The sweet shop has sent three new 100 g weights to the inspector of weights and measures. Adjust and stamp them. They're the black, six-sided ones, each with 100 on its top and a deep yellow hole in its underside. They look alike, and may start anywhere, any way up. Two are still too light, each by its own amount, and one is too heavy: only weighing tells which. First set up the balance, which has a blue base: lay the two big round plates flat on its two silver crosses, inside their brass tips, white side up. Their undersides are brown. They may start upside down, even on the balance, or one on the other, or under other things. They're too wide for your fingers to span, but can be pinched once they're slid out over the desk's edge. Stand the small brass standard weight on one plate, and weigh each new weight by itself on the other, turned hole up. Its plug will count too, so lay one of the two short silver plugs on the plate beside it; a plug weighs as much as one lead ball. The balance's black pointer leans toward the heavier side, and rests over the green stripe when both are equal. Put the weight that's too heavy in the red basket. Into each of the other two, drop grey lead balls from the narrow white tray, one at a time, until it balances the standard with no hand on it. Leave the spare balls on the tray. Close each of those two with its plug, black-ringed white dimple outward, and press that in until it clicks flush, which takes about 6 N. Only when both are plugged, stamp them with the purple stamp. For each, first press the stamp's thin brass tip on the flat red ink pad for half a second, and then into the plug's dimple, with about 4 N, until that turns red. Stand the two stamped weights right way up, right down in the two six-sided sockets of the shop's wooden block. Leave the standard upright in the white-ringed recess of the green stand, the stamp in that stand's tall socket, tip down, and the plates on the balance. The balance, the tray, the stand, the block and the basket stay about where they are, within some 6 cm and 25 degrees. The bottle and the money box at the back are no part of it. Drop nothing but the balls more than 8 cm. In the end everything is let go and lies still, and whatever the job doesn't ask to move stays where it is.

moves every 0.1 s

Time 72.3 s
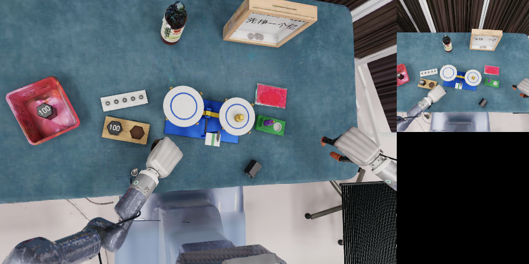C575 R656683248481596482428499570033e664589212 L527713241509599490574500567019e463617201

L501495502
hold
hold
hold
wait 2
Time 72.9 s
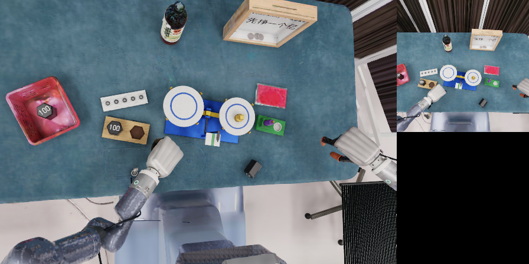C575 R656683248481596482428499570033e664589212 L528713242509599490574500567019e463615202

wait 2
L504492505
L508485510
L515474518500501500490
L518468523500502500490
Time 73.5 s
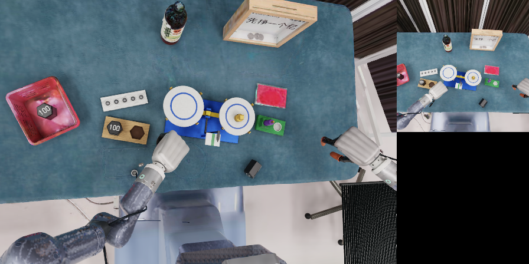C575 R656683248481596482428499570033e664589212 L532705247508599490575500567019e465609206

L521464527500502500490
L521465527500502500490
L523468530500503500490
L523472532
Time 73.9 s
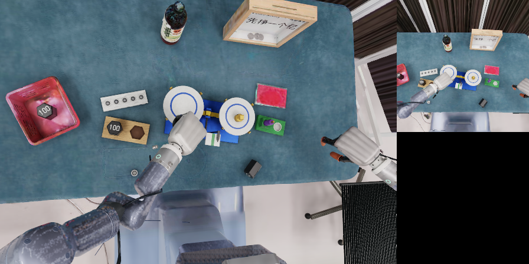C575 R656683248481596482428499570034e664589212 L540691259508599489577500564019e471597213

L521483534501502500490
L518493530
L511499518
L507505511
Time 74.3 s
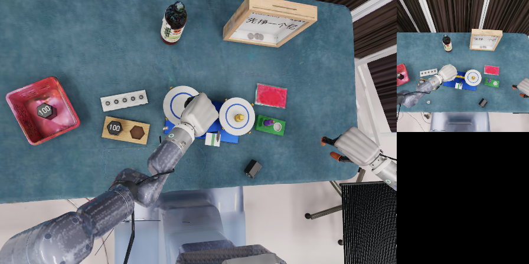C575 R656683248481596482428499570034e664589212 L546688270508599490578500563019e477595217

L505511510499501500490
L503511505
L500510501
L499507500500500500514
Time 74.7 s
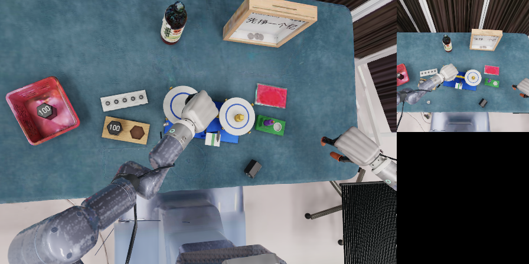C575 R656683248481596482428499570034e664589212 L547692272508599490578500562019e478599217

L499503500500500500505
hold
hold
hold
hold
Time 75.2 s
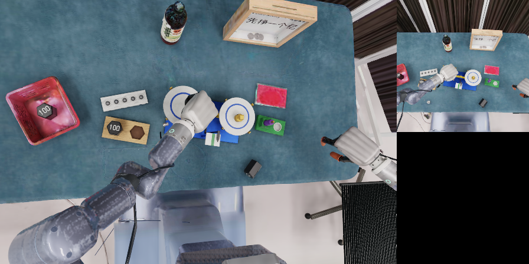C575 R656683248481596482428499570034e664589212 L547692272508599490578500562019e478599217

L500499500500500500514
L500498500500500500514
L500487501500500500507
L500475501
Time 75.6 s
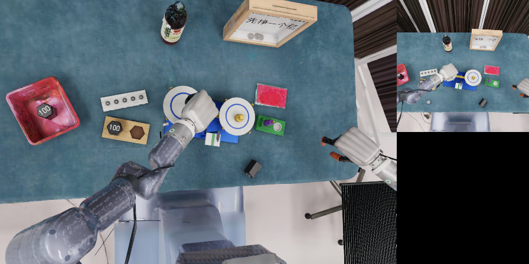C575 R656683248481596482428499570034e664589212 L547689272508599489578500562026e478597217

L500482501
L500495500
hold
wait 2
L491499501500496502500
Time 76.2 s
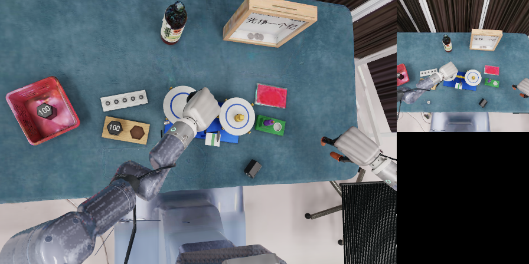C575 R656683248481596482428499570034e664589212 L546686272508599490578500563026e478592217

L483499503500493503500
L473497506501489504500
L466498506501486505500
L476499505501489504500
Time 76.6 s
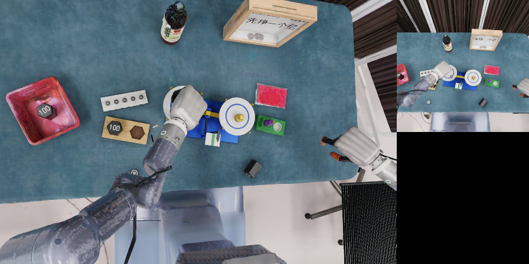C575 R656683248481596482428499570034e664589212 L536685274504600491567504574026e480587217

L476500504501489504506
L469501503501487505506
L473501503501489504505
L475502503501489504506
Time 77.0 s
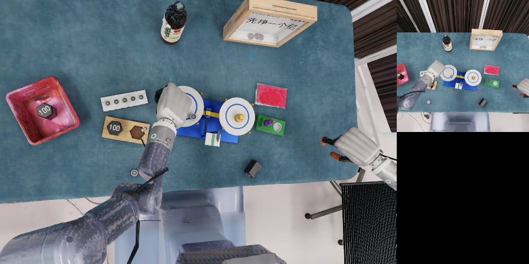C575 R656683248481596482428499570034e664589212 L525686275499600493554507584030e482585218

L469504503501487505506
L475504502500489504505
L476504502500489504507
L470504502501487505506
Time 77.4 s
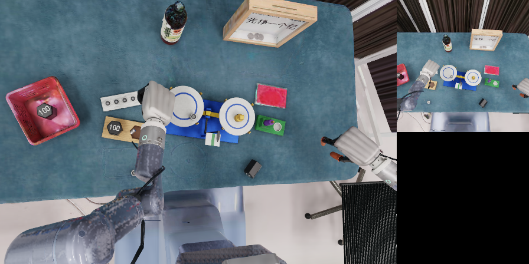C575 R656683248481596482428499570034e664589212 L513687275494600493538509592034e485585219

L475504501501490504500
L475504502501489505506
L469504503501486506506
L475502503501489504505
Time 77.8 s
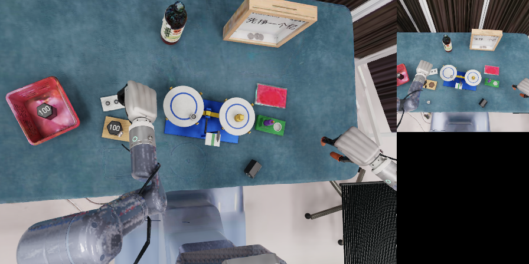C575 R656683248481596482428499570034e664589212 L502689276488599492521510597037e487587221

L475503503501490504506
L469505503501487505506
L474504502500489504505
L475504502500489505506
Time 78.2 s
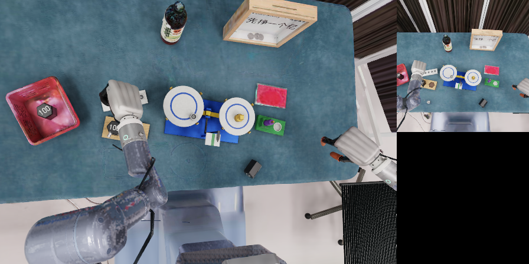C575 R656683248481596482428499570034e664589212 L491691276484598490504511599041e489589222

L469504503501487506506
L475504501501490504505
L474504502501489504506
L467505503501486506506
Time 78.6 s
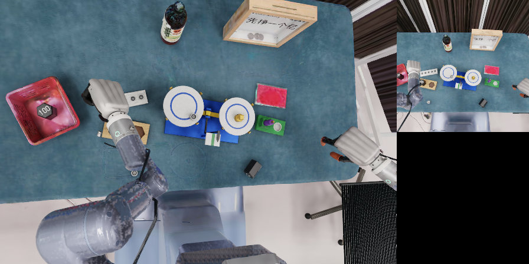C575 R656683248481596482428499570034e664589212 L480692277479597488487510599045e490593223

L474503502501489504505
L475504501501489504505
L468505502501486505500
L475505501500489504500
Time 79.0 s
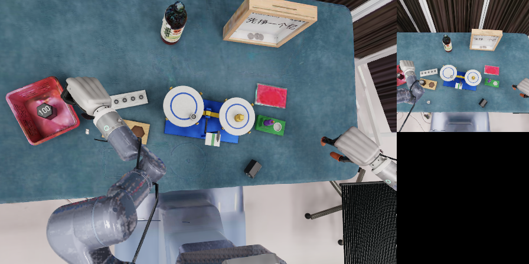C575 R656683248481596482428499570034e664589212 L468694277475596485469507595047e492598223

L476507499500490504500
L471509499501487504500
L474508498501489503500
L478508498501491503500
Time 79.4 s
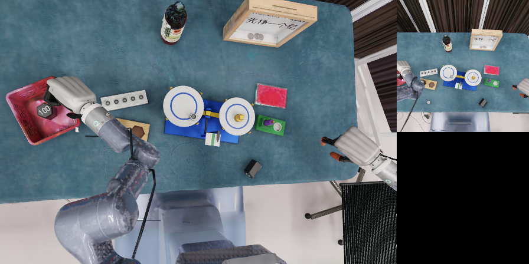C575 R656683248481596482428499570034e664589212 L457697277472594482455504589047e493605223

L479510497500491503500
L481510496500491503500
L485508497500493502500
L490506498500495501500
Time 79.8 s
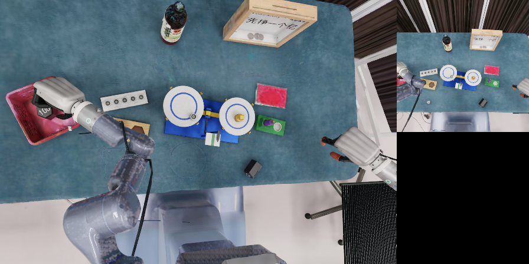C575 R656683248481596482428499570034e664589212 L450700276470593478445502584047e494612222

L491505498501496501500
L493505498501497501500
L493505497500497501500
L493504498
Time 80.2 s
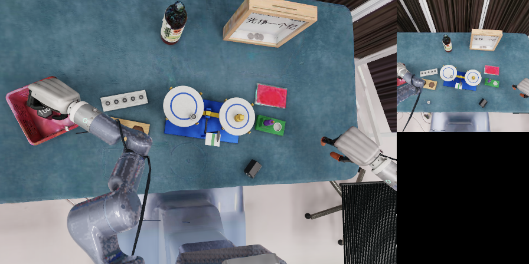C575 R656683248481596482428499570034e664589212 L447702275470593478442501581047e495615222

L494504498500498500500
L494503499500497501500
L495503499
L498502499
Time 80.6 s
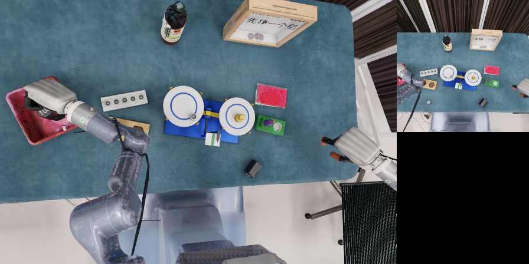C575 R656683248481596482428499570034e664589212 L445703274470592477440500580047e495618221

hold
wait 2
L499508499
L499515499
L500516498499499500500
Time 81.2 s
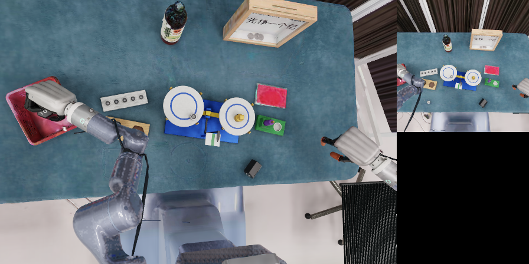C575 R656683248481596482428499570034e664589212 L444706274470592476439500579047e496621220

L500508499500499500489
L500504500501500500489
L499501500500500500460
L500500500500500500461
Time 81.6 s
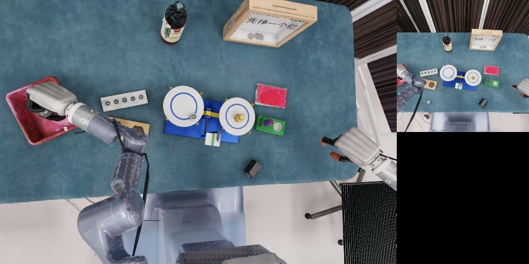C575 R656683248481596482428499570034e664589212 L444708274470592477439500579040e497623219

L500500500500500500465
L500500500500500500465
L500500500500500500465
L500490500
L500480500
L498483502
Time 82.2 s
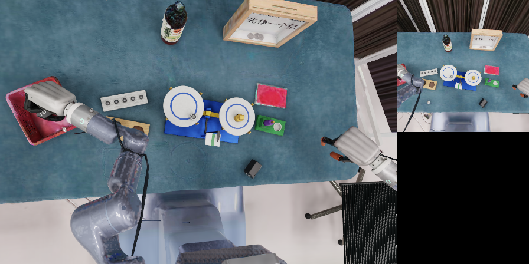C575 R656683248481596482428499570034e664589212 L444704274470592476439500579040e495619221

L499493502
hold
hold
hold
L501488500
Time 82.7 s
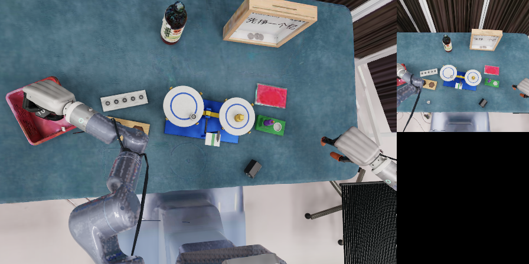C575 R656683248481596482428499570034e664589212 L445703273470592476439501579040e493616221

L501478499500500499490
L504470496500501494490
L508470490500502488490
L511475486500502485490
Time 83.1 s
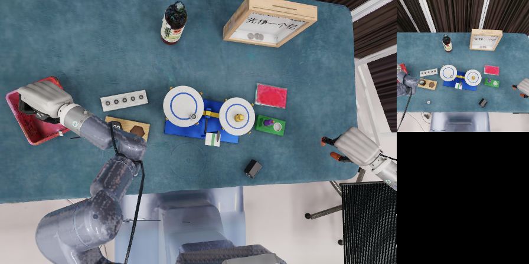C575 R656683248481596482428499570034e664589212 L448692270481595477441508580040e485600220

L513482483499503482490
L515489481499503481490
L514491481500503481490
L515496479499503480490
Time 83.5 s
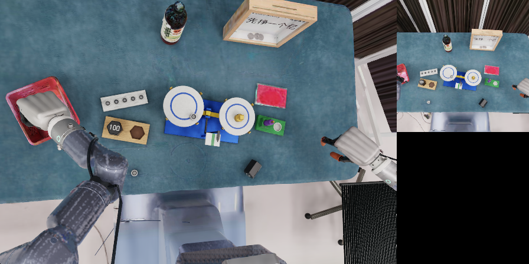C575 R656683248481596482428499570034e664589212 L455688263508597477449524583040e473584212

L515498478499503480490
L516503478500503481490
L516507478500503481490
L516510477499504481490
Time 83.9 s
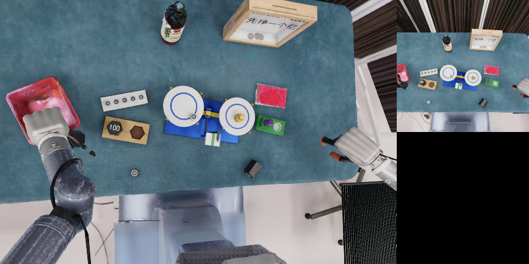C575 R656683248481596482428499570034e664589212 L462690254534591476462536585040e463578200

L515512478499504481490
L516513478499503480490
L516513478499503480490
L515513479499503481490
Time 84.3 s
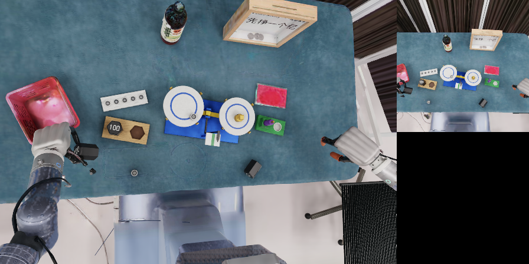C575 R656683248481596482428499570034e664589212 L469695245557578473478546586040e455581189

L516514478499503480490
L515516480499503480490
L514517482499503480490
L513519487499504481490
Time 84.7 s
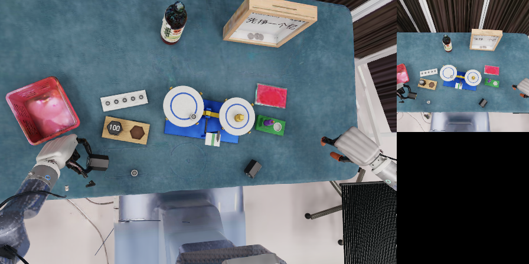C575 R656683248481596482428499570034e664589212 L475702238575559470495550587040e450591182

L510519491499503484490
L507514493499502489490
L505513495499501493490
L503512498500501496490
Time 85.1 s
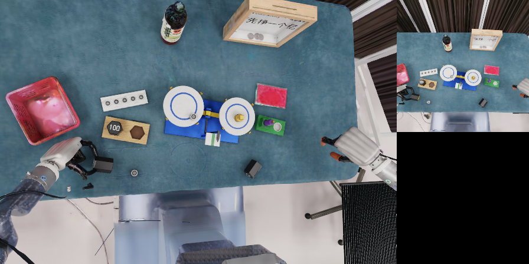C575 R656683248481596482428499570034e664589212 L478708237582548468505550587040e450601183

L502511498500501497490
L502509498500501497490
L502506498
L501506498
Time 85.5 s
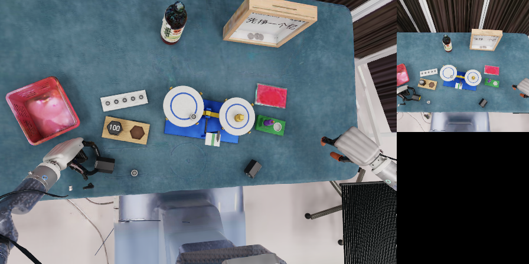C575 R656683248481596482428499570034e664589212 L478711236583546467507549587040e450606183

L500507499
L500508498
L500505498499500499514
L500502499499500499505
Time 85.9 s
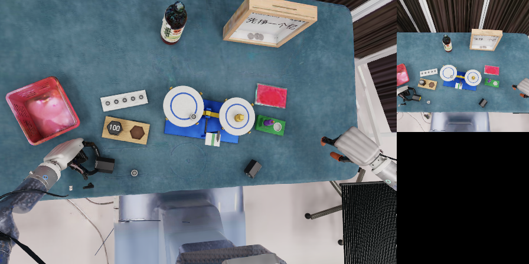C575 R656683248481596482428499570034e664589212 L478713236583545467507550586040e451608183

hold
hold
hold
hold
L500500499500500500513
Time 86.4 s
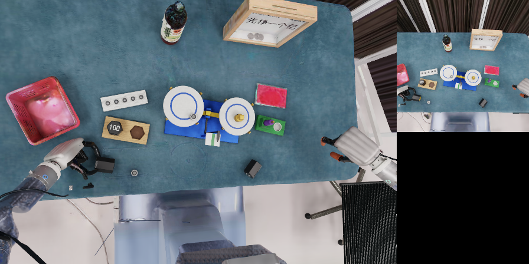C575 R656683248481596482428499570034e664589212 L478713236583544467507550586041e451609184

L499499499500500500513
L499499499500500500508
hold
hold
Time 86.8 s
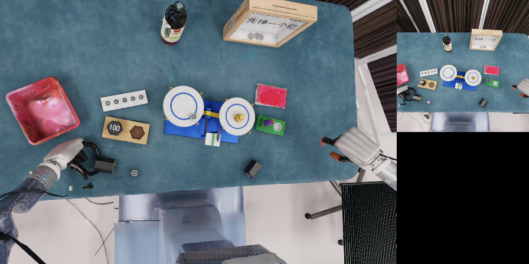C575 R656683248481596482428499570034e664589212 L478713236583544467507550586047e451608184

hold
L501500500502504507506
L502500500503507513506
L503498502504508515500
L502498502504508516500
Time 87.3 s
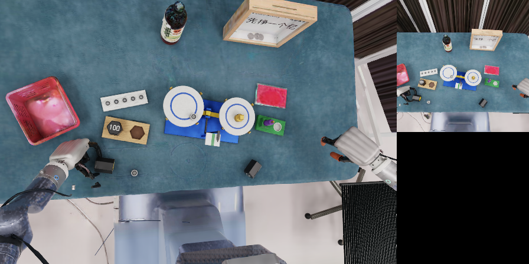C575 R656683248481596482428499570034e664589212 L479713235570560461508548587050e450603183

L503498502504508515500
L502499502505508515500
L503499502505508515500
L503499501504508516500
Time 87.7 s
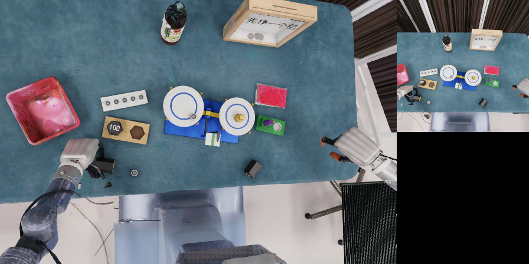C575 R656683248481596482428499570034e664589212 L481713235549575457508545589050e450600182

L502499501504508516500
L503499502504509515500
L503500501504509515500
L504501500504509516500
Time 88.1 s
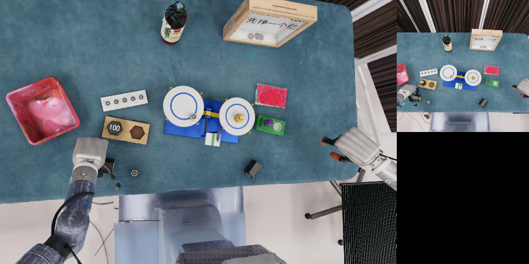C575 R656683248481596482428499570035e664589212 L482713235525586456510543590050e451601187

L504501500504508516500
L505500500504508515500
L505500500504509515500
L505501500504509515500
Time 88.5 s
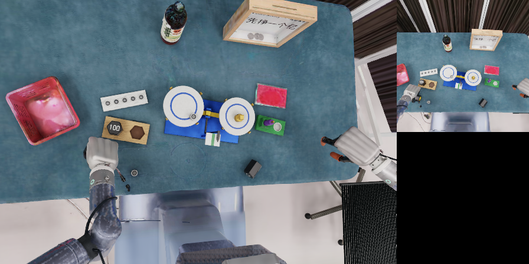C575 R656683248481596482428499570035e664589212 L483713235499591459512541591050e455606194

L505501500504508515500
L505501499504508515500
L505501499504509515500
L505501499504509515500
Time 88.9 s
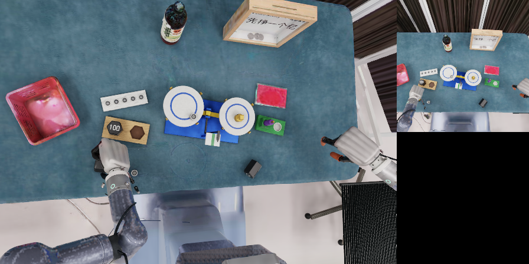C575 R656683248481596482428499570035e664589212 L485714235473590465514539591050e463616201

L505501500504509515500
L505501500504509515500
L503500500502505509500
hold
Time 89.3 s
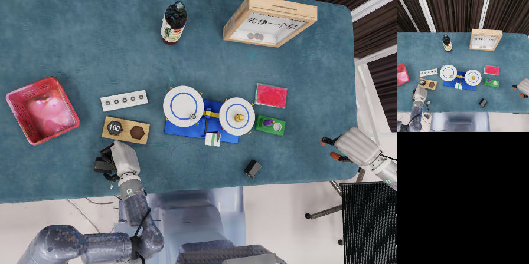C575 R656683248481596482428499570035e664589212 L486714235456585472517539591050e470623205

hold
hold
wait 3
L500501500500499500500
L500502500500498500500
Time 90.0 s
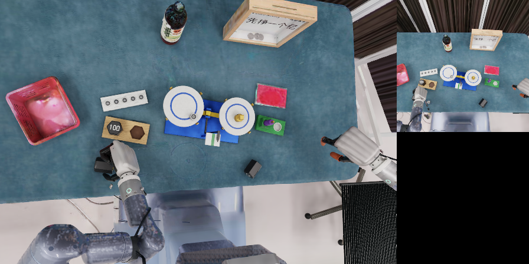C575 R656683248481596482428499570035e664589212 L486714235456585471516539591050e470624205

L500502500500498500486
L500502500500499500486
L500501500500500499460
L501501500500500499461
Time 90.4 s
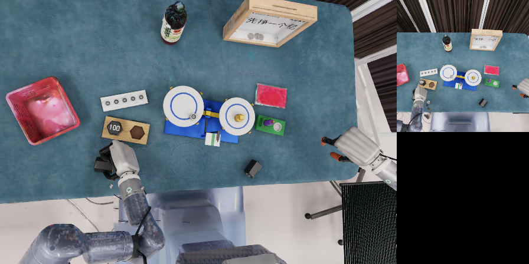C575 R656683248481596482428499570035e664589212 L486714235456585471515539591041e470624205

L501501500500500500464
L501501500500500500464
L501500500500500500464
L501491502
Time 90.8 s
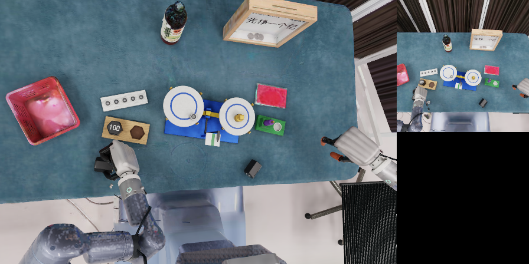C575 R656683248481596482428499570035e664589212 L486714235456585471515539591041e471624205

L501481504
L500485505
L499494503
hold
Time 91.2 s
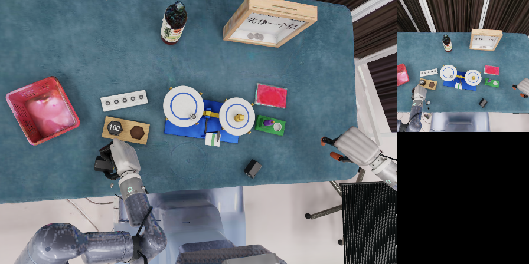C575 R656683248481596482428499570035e664589212 L486710236456585471515539591041e470621206

hold
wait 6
L505496503500500496490
L509493507499499492490
L515488513499499487490
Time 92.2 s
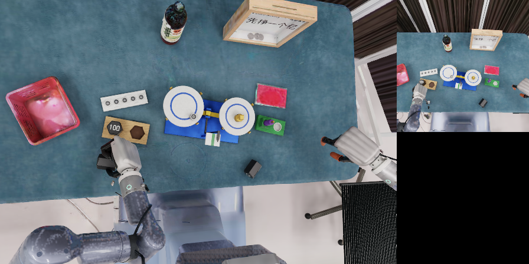C575 R656683248481596482428499570035e664589212 L489708238463588470517538591041e468616206

L520484515499498483490
L522481517498498482490
L521481517498499482490
L522481518498499482490
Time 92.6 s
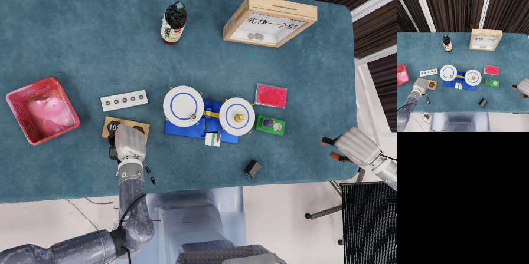C575 R656683248481596482428499570035e664589212 L498700246488594468525534591041e461603203

L521482517498498482490
L520482519498498482490
L520482518498498482490
L521482518499498481490
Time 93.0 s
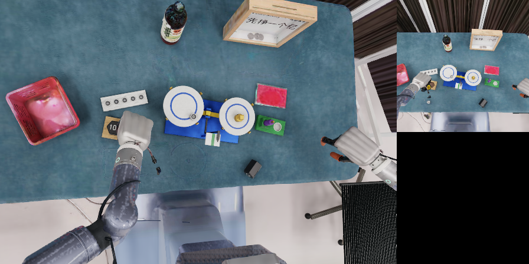C575 R656683248481596482428499570035e664589212 L507692253515593466531528591041e458594199

L521483518499499482490
L520483518498499482490
L521483518498498481490
L521484518498498481490
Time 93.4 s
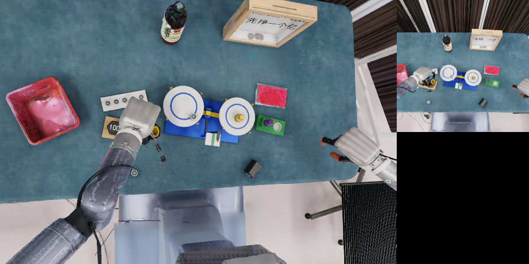C575 R656683248481596482428499570035e664589212 L516685261540585466535520591041e457593196

L521485517498498482490
L522488517498499482490
L522491518498499481490
L523495518498498481490
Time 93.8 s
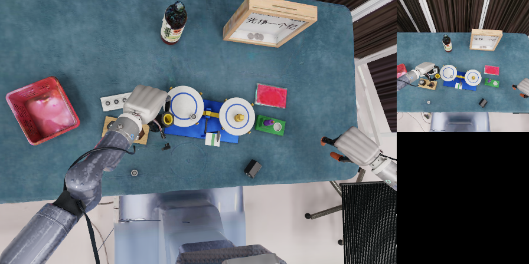C575 R656683248481596482428499570035e664589212 L524681269561571466537512592040e457599198

L524497517498498481490
L524500517498499481490
L524502518498499481490
L523504516498499482490
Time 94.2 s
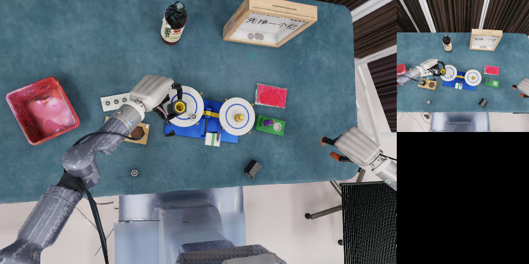C575 R656683248481596482428499570035e664589212 L533681277578552466537504593040e461611201

L523504514498499483490
L516509510499499488490
L512512506499500492490
L506512502499500496490
